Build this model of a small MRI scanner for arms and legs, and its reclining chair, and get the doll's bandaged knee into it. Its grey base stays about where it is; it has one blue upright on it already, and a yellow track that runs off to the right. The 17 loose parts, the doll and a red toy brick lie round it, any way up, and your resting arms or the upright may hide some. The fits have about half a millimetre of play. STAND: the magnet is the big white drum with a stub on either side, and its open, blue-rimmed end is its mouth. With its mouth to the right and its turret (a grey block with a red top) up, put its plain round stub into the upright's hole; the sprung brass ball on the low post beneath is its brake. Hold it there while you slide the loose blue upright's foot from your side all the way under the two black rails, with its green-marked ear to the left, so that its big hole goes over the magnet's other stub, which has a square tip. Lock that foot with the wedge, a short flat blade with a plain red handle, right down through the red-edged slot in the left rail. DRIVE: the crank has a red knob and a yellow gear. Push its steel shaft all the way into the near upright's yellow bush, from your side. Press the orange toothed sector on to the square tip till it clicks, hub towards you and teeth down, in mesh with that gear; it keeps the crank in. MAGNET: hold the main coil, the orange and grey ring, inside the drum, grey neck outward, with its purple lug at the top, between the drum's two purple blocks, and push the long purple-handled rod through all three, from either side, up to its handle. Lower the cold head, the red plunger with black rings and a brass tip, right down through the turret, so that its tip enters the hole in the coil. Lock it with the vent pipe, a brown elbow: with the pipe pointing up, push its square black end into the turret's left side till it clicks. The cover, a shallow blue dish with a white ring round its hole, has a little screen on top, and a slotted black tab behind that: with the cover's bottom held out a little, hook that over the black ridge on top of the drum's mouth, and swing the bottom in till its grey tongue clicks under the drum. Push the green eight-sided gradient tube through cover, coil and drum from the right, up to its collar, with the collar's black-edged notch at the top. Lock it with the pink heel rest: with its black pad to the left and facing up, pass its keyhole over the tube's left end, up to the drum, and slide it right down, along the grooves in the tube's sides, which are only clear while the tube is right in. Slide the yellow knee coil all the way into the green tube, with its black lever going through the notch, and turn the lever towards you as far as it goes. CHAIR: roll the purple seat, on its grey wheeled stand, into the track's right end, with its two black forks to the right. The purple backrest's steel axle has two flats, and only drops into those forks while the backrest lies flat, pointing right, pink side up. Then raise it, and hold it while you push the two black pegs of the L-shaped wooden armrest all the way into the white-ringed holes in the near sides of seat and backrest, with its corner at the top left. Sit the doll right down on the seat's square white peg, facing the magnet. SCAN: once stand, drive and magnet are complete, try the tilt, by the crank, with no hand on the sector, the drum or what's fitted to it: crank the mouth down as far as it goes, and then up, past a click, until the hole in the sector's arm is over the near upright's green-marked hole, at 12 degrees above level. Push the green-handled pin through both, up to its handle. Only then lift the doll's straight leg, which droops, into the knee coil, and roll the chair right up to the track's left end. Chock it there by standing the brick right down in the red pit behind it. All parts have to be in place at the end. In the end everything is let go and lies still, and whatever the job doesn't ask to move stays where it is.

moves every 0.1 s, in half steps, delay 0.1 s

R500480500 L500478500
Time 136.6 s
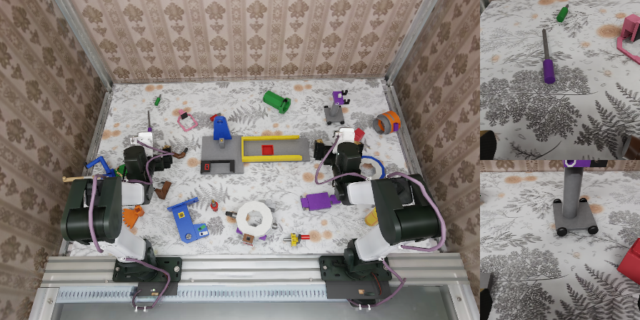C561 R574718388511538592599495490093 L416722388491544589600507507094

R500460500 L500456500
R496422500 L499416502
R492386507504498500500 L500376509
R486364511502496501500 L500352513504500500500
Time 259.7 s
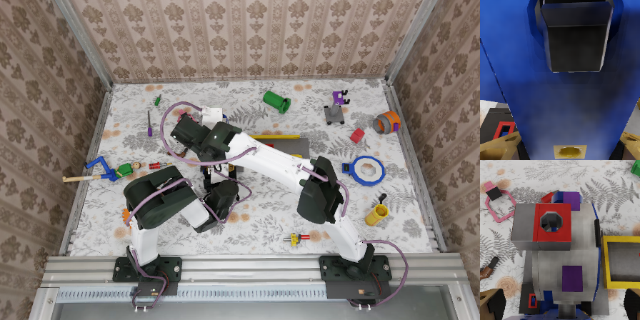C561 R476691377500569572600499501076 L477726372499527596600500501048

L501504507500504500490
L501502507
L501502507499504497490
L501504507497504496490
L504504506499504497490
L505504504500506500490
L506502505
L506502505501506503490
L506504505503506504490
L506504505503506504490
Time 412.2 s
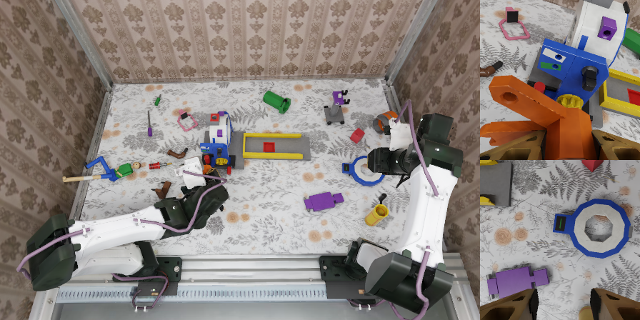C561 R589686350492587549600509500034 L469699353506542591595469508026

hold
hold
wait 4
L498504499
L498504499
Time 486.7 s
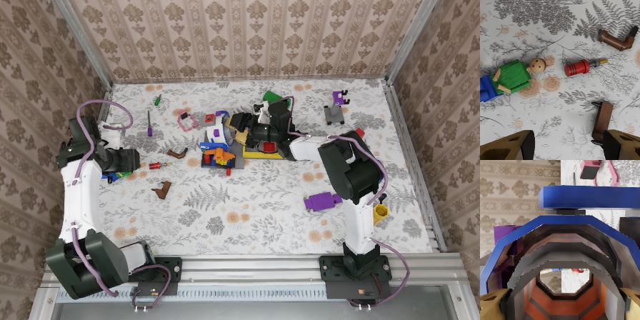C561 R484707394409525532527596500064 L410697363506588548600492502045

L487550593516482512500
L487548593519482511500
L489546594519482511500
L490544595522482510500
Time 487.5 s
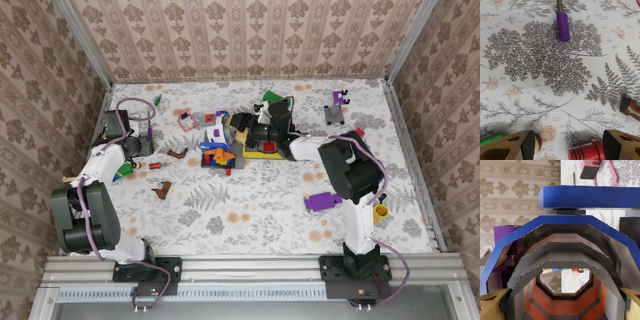C561 R484707394409525532527596500064 L411714386496583555599497511045

L493532574522486506500
L492524563520486505500
L492512545515488505500
L495508539515490505500
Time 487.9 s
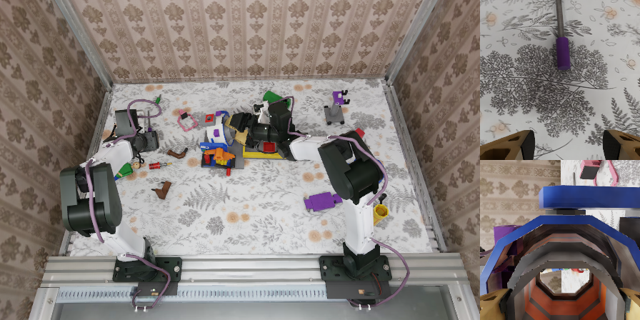C561 R484707394409525532527596500064 L411721395492580560599498516045

L494506537514492504500
L494512535511492505500
L496514531509492504500
L496508531511492505500
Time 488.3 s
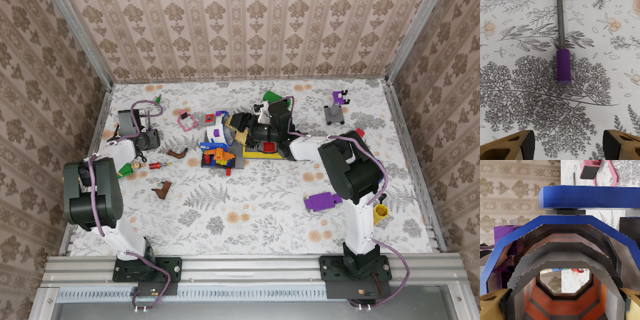C561 R484707394409525532527596500064 L410723398491578562598498518044

L497504534512492503500
L495502533512494503500
L496504531509494504500
L496498527509494504500
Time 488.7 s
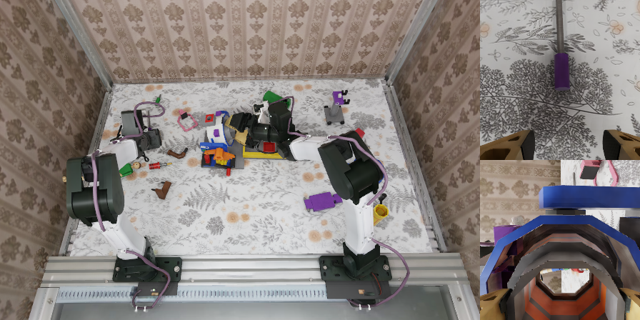C561 R484707394409525532527596500064 L411725400490577563598497519044

L497492525509494504500
L495488524511494505500
L495488524511496505500
L494488522509496504500
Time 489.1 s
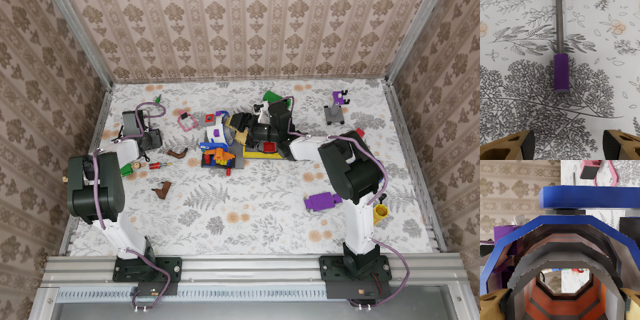C561 R484707394409525532527596500064 L411726401489577563598498519044

L495490520507496503500
L497492516507496503500
L498492514505496503500
L498492508
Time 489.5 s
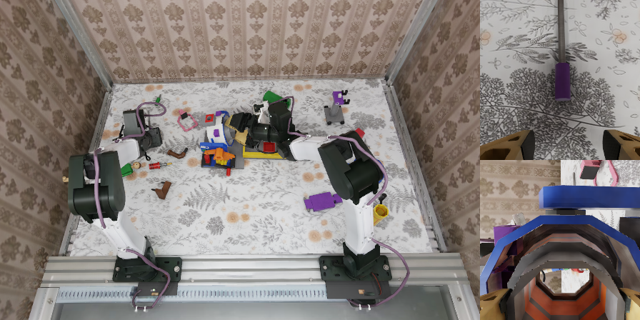C561 R484707394409525532527596500064 L410726403488575565598499520044

L497494505
hold
hold
hold
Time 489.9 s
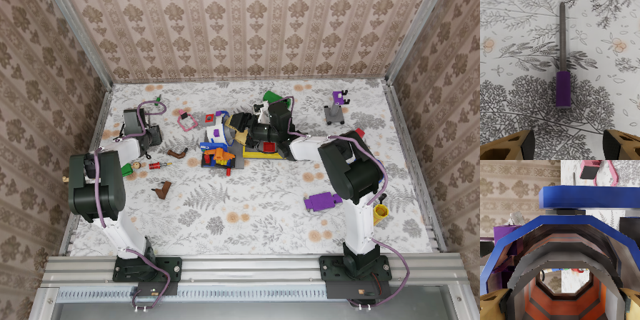C561 R484707394409525532527596500064 L410725404486574566598499522044

hold
L493514510
L486526520
L484536530
L488534530
L489518523
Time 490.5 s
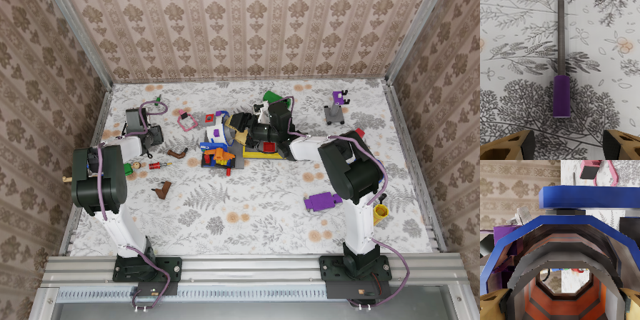C561 R484707394409525532527596500064 L410729407486575565598499522044

L488510521
L488508521
L487512518
L487516514
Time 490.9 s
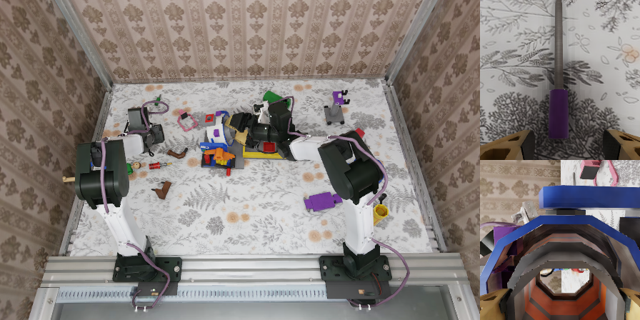C561 R484707394409525532527596500064 L410732410486574566598499522044

L488514512
L487514514
L489512515
L489510510
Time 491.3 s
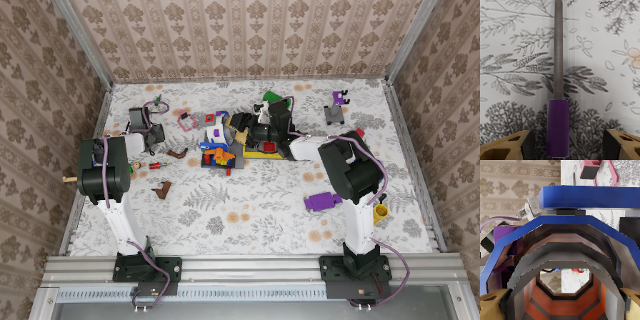C561 R484707394409525532527596500064 L409735413486574566598499522044

L488506506
L490504502
L491502500
L491502500
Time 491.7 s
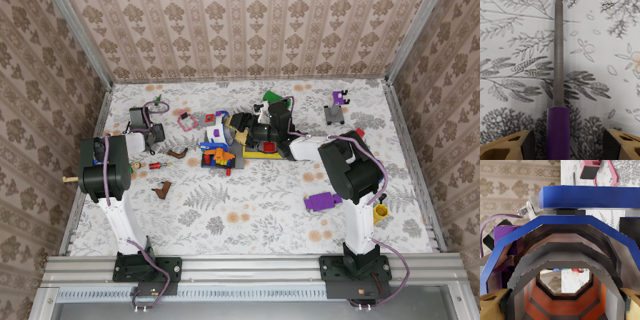C561 R484707394409525532527596500064 L409735414486574566598499522044

L491504500
L491504500
L492504498
hold
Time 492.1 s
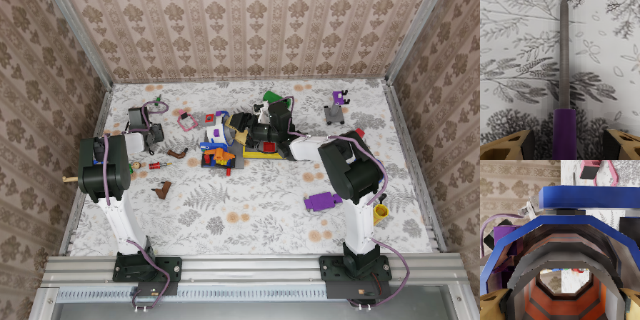C561 R484707394409525532527596500064 L407736414485574566597499523044

hold
L504500500
L504502500
hold
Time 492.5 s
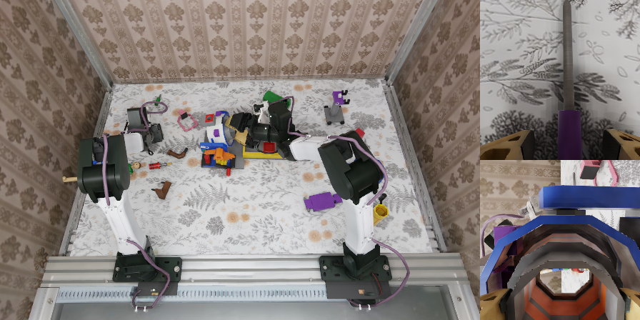C561 R484707394409525532527596500064 L407735414486574566598499522044

hold
hold
hold
L501500498500498500460
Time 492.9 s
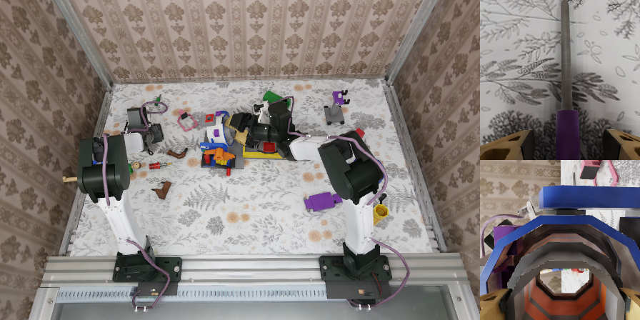C561 R484707394409525532527596500064 L407736414486574566598499521044

L501500498500498500460
L501500498500498500479
L501500498500498500488
L501500498500498500488
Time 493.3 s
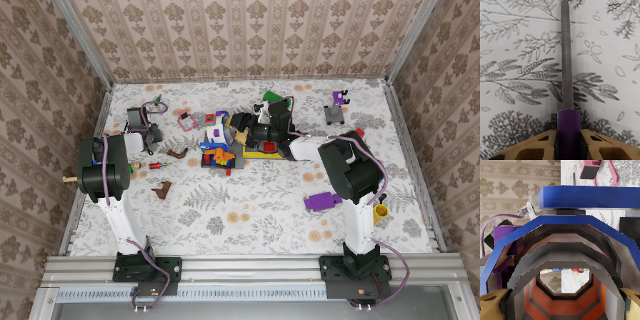C561 R484707394409525532527596500064 L407736414486574566598499521014

L501500498500498500488
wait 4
L499474497
L499446497
L512406488500502500490
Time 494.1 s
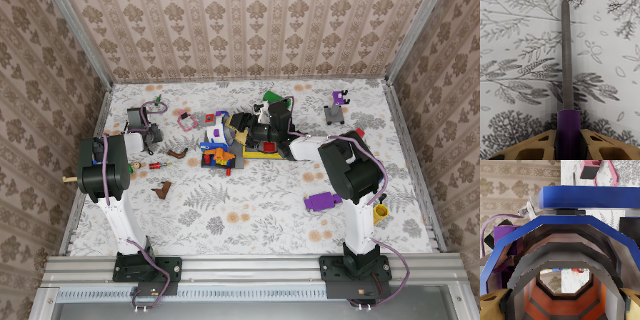C561 R484707394409525532527596500064 L407735414486574566598499522014

L526368477500504500490
L535332468504506502490
L531362477505504503490
L533370467503504504490
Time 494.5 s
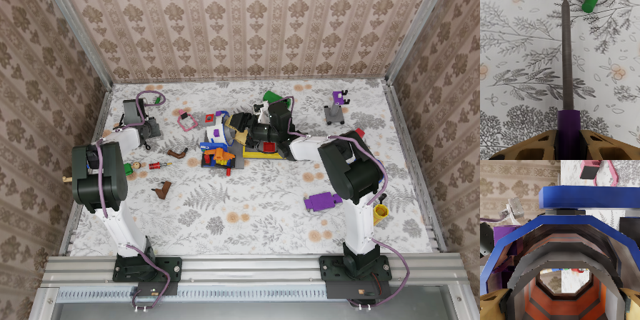C561 R484707394409525532527596500064 L410720412488573567598498520014

L532382451496502505490
L540368439494504504490
L547342434497504505490
L550334428502504505490
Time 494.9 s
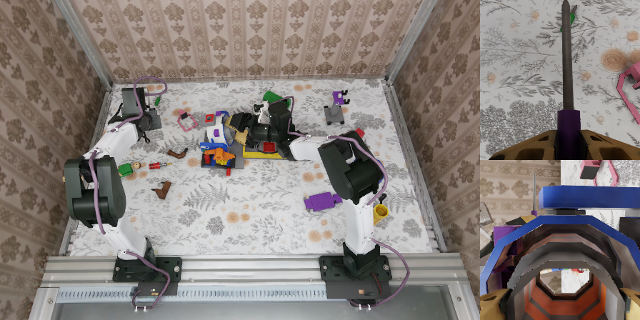C561 R484707394409525532527596500064 L417704408490573567599499517014

L553350417499504506490
L556370405495504506490
L561388394492504507490
L565398387494504508490
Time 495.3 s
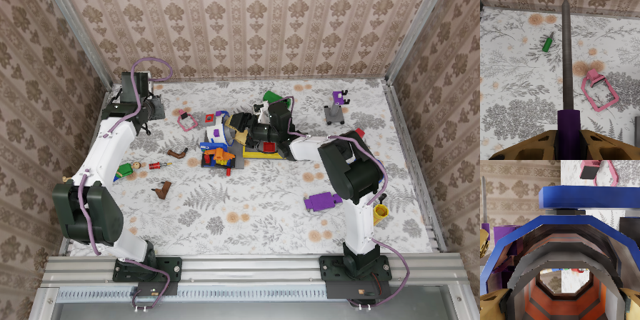C561 R484707394409525532527596500064 L428681400492571570599499511014

L557420390494502508490
L545436395496500509490
L534448405496498509490
L516460424498496508490
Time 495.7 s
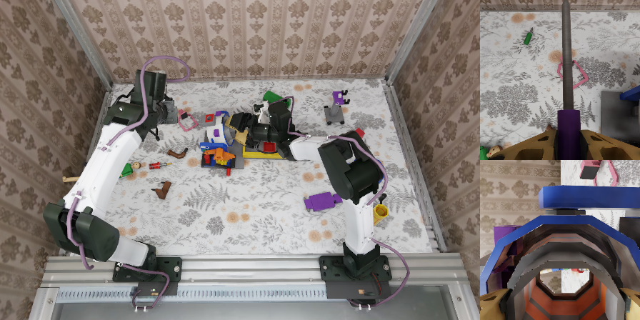C561 R484707394409525532527596500064 L441670387496572569600502505014

L517462426501496507490
L522462422503496508490
L534460414504498506490
L518462429504498506490
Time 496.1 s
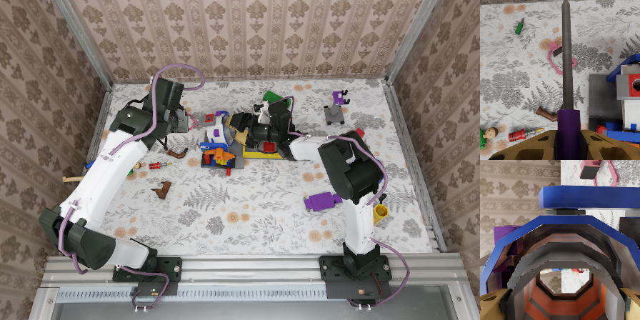C561 R484707394409525532527596500064 L450668378496573568600504501014

L512476433506496505490
L513490431506494507490
L521500424506496507490
L518526424503498508490
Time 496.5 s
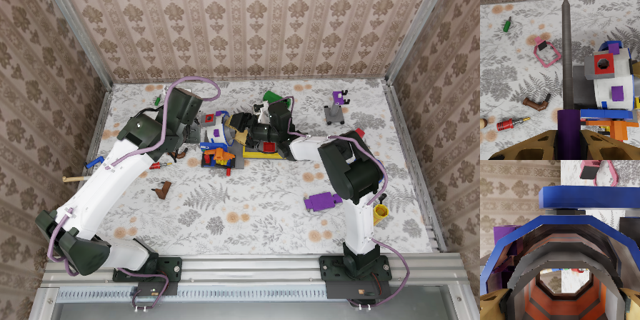C561 R484707394409525532527596500064 L459666370499572570600504498014

L510544432502494510490
L499538446502492510490
L500538453506494507490
L500542458508494506490
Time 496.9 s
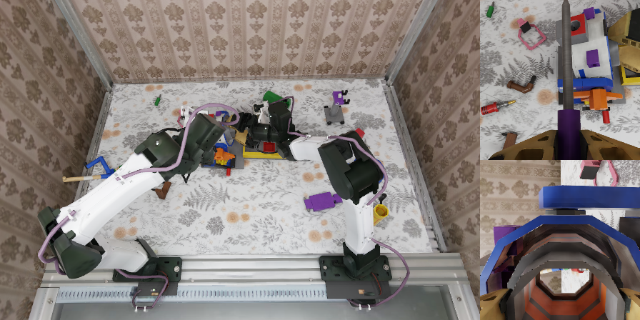C561 R484707394409525532527596500064 L466674360499573568600507494014

L502550459508494506490
L507544466510496502490
L503536475512494499490
L500534480512494499490
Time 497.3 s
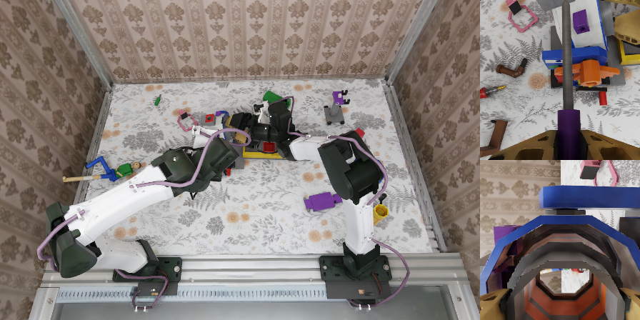C561 R484707394409525532527596500064 L471686353497574567599510492014

L499530484512494499490
L499528484511496501490
L498526486511496501490
L496524489510496502490
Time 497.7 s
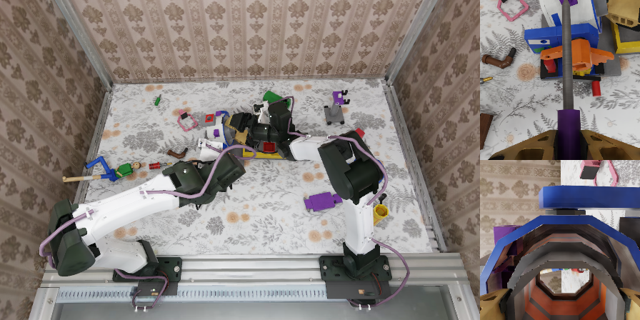C561 R484707394409525532527596500064 L473693350498573568599509492014

L495524491509496504490
L494524493509496504490
L492518494508496506490
L486512507507496508490
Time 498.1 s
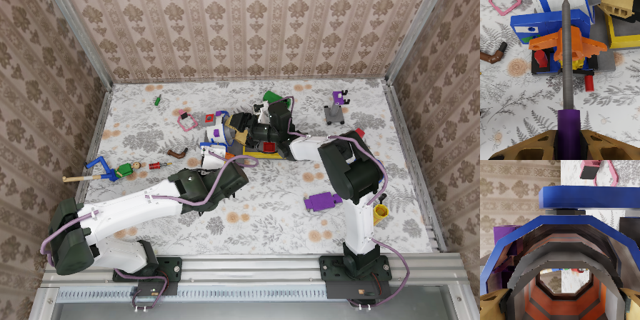C561 R484707394409525532527596500064 L475697348500572569599507493014

L483504516507496508490
L479502521506496510490
L477504520506496512490
L476504522505498513490
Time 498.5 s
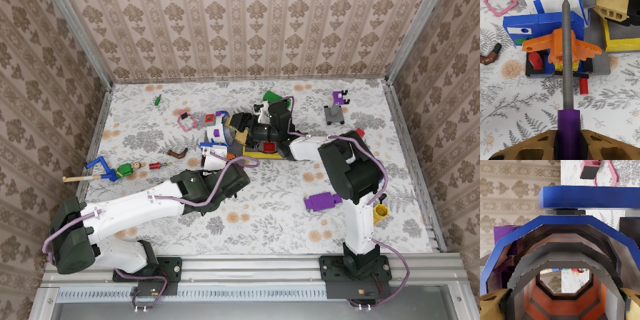C561 R484707394409525532527596500064 L476697350501571570600505493014

L479504521503498512490
L480504519503500512490
L481504511503500512490
L482502505501500512490
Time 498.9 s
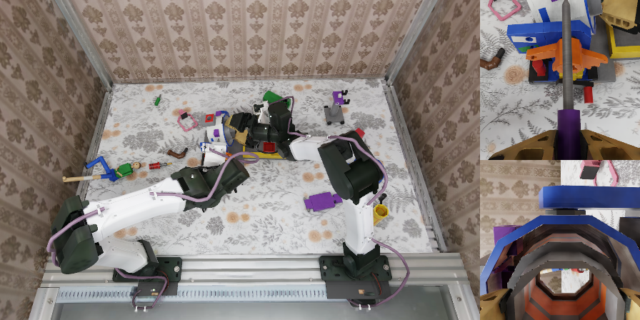C561 R484707394409525532527596500064 L476698353499570571600506495014

L483502503501500512490
L481502502501500512490
L481500502501500512490
L482500500502500510490
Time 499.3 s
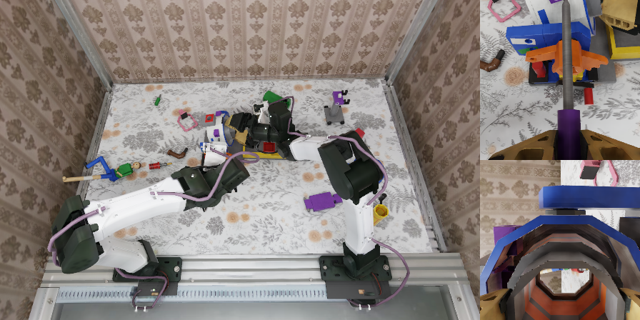C561 R484707394409525532527596500064 L476698353499570571600507494014

L484500501500500509490
L485502499501498507490
L487502498499498506490
L490502498
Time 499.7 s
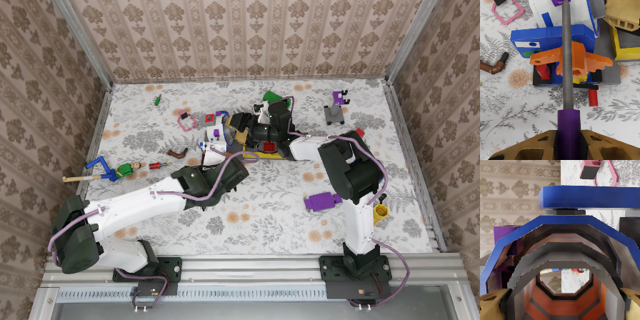C561 R484707394409525532527596500064 L475697354498570572599509494014

L493502497
L496502498
hold
hold
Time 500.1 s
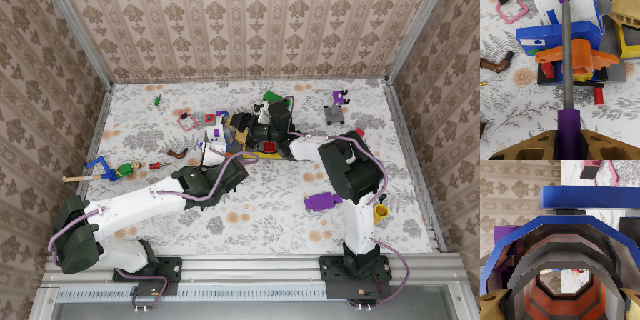C561 R484707394409525532527596500064 L474698353496570571599511494014

hold
L501500503
L502500505503500499490
L501500507
L504500511
L505500509
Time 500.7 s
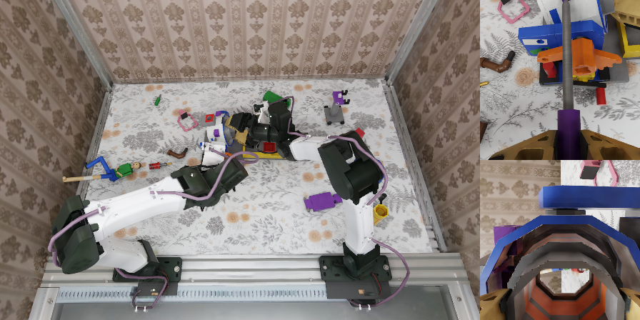C561 R484707394409525532527596500064 L473698354495570571599512495014

L507498508
L510498507
L511498505
L511498505
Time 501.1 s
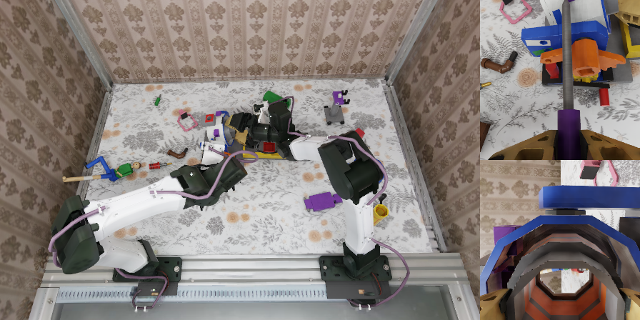C561 R484707394409525532527596500064 L472698354495570571599513495014

L511498505
L511498505
L507500503
L505502503
hold
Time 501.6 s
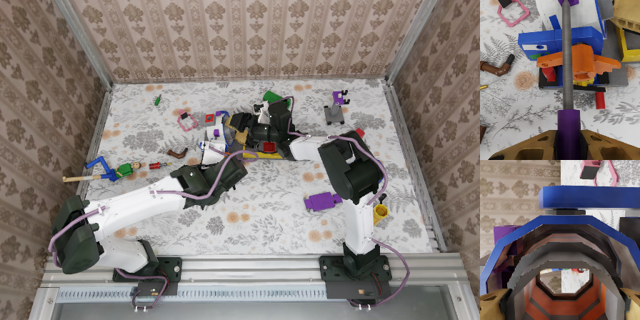C561 R484707394409525532527596500064 L473698355496569572599511495014

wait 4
L500500500
L501500503
L500500504
L501500507
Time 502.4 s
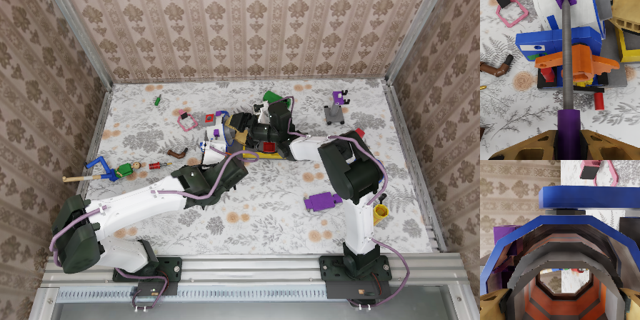C561 R484707394409525532527596499064 L474698355496569572599511495014

L500498509
L502498510
L504496506
L505496504
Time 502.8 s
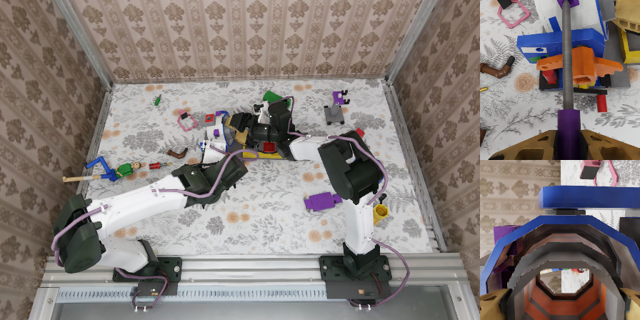C561 R484707394409525532527596499064 L473698356495569572599513495014

L505496504
L503496504
L504496502
L504496502
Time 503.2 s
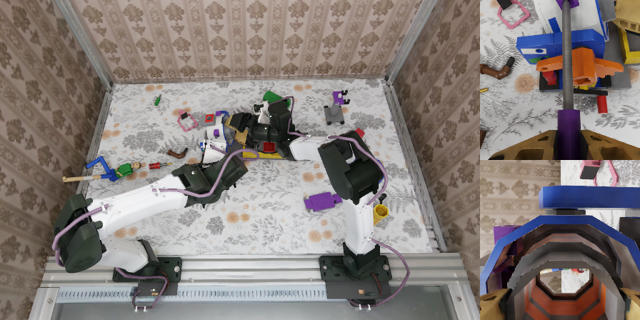C561 R484707394409525532527596499064 L473699356495569572599513495014

L504496502
L504496502
L504496502
L503496499
L503496499
L503496499
L503496499
L503496508
L502496519
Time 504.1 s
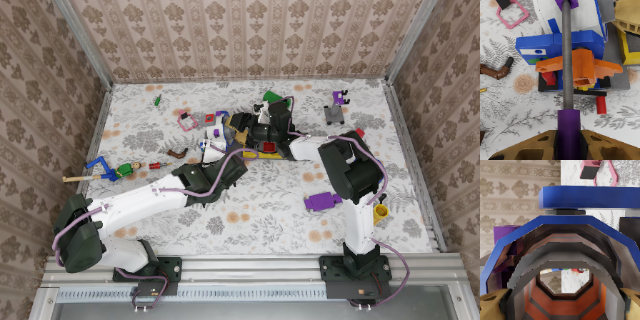C561 R484707394409525532527596499064 L474699356496569572599512495014

L503494526
L503496530
L502496523
L503496521
